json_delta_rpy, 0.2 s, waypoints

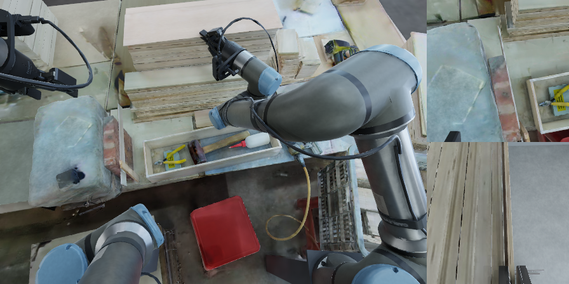R 741 92 391, 68 73 -1, 1 0 100, 9. L 387 418 500, 26 2 -96, 10 -99 0, 87. Camera 72 4 938, 42 5 -90, 6 -100 -3

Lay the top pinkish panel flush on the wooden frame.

{"right": {"position": {"x": 0.1, "y": 0.1, "z": 0.1}, "grip": 0.00}, "left": {"position": {"x": 0.0, "y": -0.2, "z": 0.1}, "rotation": {"roll": 0.0, "pitch": -0.1, "yaw": -0.1}}}
